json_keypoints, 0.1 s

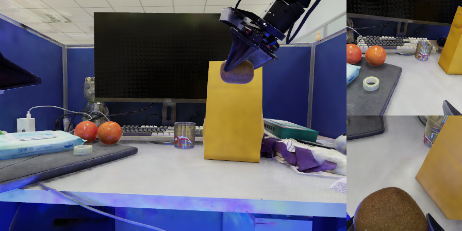R 354 -160 236, 51 48 -72, 69 -72 0, 62. L 232 228 185, 93 -37 -5, -36 -92 16, 89. Camera -56 -20 158, 100 0 -6, 0 -100 1
{"right": {"points": [292.8, -217.7, 321.7, 325.5, -130.4, 235.7, 382.2, -189.9, 236.1]}, "left": {"points": [120.6, 272.2, 190.4, 212.6, 177.8, 193.1, 251.5, 278.2, 176.1]}}

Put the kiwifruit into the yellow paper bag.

{"right": {"points": [311.9, -223.3, 379.0, 353.5, -137.7, 296.8, 402.5, -194.8, 296.6]}, "left": {"points": [120.6, 272.2, 190.5, 212.6, 177.8, 193.1, 251.5, 278.2, 176.2]}}
